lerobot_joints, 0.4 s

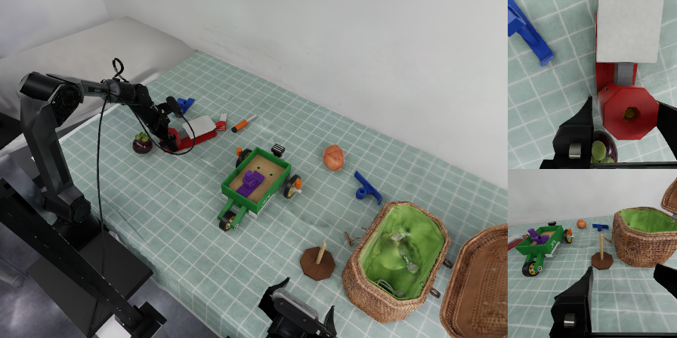R joints 3 -1 2 7 27 -3, 168 -283 123, 91 9 -40, 6 -100 -7, 99. L joints 13 104 -58 -17 36 48, 359 348 30, 25 -9 -96, -38 -93 -1, 82. Camera -67 -331 826, 49 38 -79, 61 -79 -1
{"right_j1.pos": 2.9, "right_j2.pos": -1.0, "right_j3.pos": 1.8, "right_j4.pos": 6.5, "right_j5.pos": 26.5, "right_j6.pos": -3.1, "right_grip.pos": 100, "left_j1.pos": 13.0, "left_j2.pos": 104.4, "left_j3.pos": -57.9, "left_j4.pos": -16.5, "left_j5.pos": 35.6, "left_j6.pos": 47.6, "left_grip.pos": 82}

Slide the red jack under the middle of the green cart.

{"right_j1.pos": 2.9, "right_j2.pos": -1.0, "right_j3.pos": 1.8, "right_j4.pos": 6.5, "right_j5.pos": 26.5, "right_j6.pos": -3.1, "right_grip.pos": 100, "left_j1.pos": 13.0, "left_j2.pos": 104.4, "left_j3.pos": -57.9, "left_j4.pos": -16.5, "left_j5.pos": 35.5, "left_j6.pos": 47.7, "left_grip.pos": 52}
